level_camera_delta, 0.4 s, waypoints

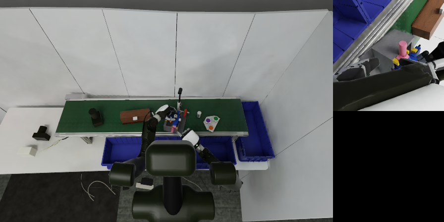R 67 1173 500, -50 60 62, -59 -76 26, 35, tips -6 120 172, -8 174 178, -15 118 112, -34 121 109, -54 124 107. L 42 1145 623, 82 53 -21, 25 0 97, 22, tips 5 131 166, 8 174 170, 20 125 109, 38 127 108, 58 129 106. Camera 1270, -2 86 51, 100 2 0

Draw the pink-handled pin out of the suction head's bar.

R464491519508493487499i500500500 L500500500500500500478t500500500i500500500
